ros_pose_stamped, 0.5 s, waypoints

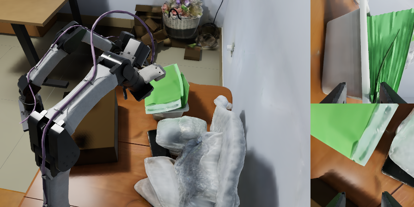R 415 -64 279, 47 29 -84, 15 -96 -24, 29. L 581 276 88, 43 -89 -15, -10 -21 97, 27. Camera 166 -622 877, 31 60 -74, 89 -46 0
right_pose: {position: {x: 0.4148, y: -0.0636, z: 0.2789}, orientation: {x: -0.957, y: -0.045, z: -0.251, w: 0.137}}
right_gripper: {position: 0.0293}
left_pose: {position: {x: 0.5809, y: 0.2758, z: 0.0883}, orientation: {x: 0.751, y: 0.100, z: 0.204, w: 0.621}}
left_gripper: {position: 0.0272}

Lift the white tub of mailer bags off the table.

right_pose: {position: {x: 0.4147, y: -0.0636, z: 0.2789}, orientation: {x: -0.957, y: -0.045, z: -0.251, w: 0.137}}
right_gripper: {position: 0.0285}
left_pose: {position: {x: 0.5941, y: 0.2105, z: 0.0787}, orientation: {x: 0.760, y: 0.096, z: 0.178, w: 0.618}}
left_gripper: {position: 0.0277}
